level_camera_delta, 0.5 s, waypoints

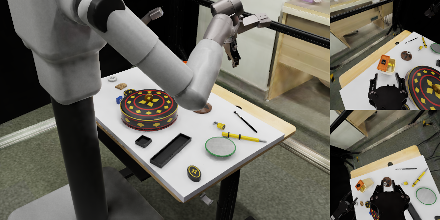R 245 546 1148, 23 86 45, 33 37 -87, 29. L -2 627 1368, 76 65 -2, -4 1 -100, 65. Camera 783, 0 55 83, 100 0 0

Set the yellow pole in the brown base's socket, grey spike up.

R537634378464547535499 L543503517499536508499
